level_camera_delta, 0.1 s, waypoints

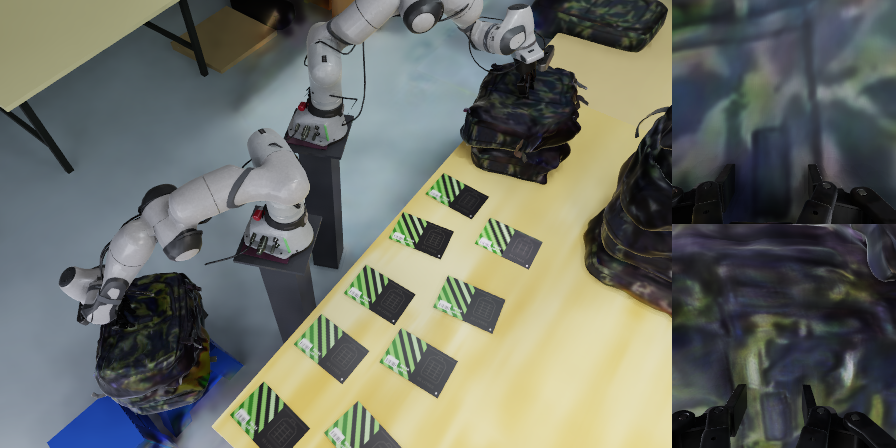R -805 1658 782, 20 98 5, -14 -3 99, 49. L 689 1311 1527, 31 93 -20, -50 -1 -87, 59. Camera 1517, -3 81 58, 100 4 0

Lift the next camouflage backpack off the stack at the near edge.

R516458491497499499499 L502520500501501499501
